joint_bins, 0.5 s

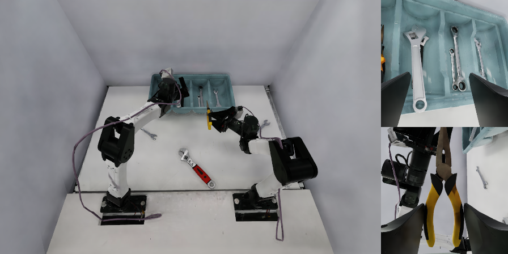R joints 9 93 31 60 -40 90, 356 -111 187, 66 75 -3, -3 -1 -100, 57. L joints -28 117 90 4 -12 -31, 541 46 178, 90 -23 -37, -6 -91 40, 87. Camera -109 9 852, 53 -2 -85, -2 -100 1

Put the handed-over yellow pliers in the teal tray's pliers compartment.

128 127 128 128 130 128 44 132 94 76 160 168 69 239
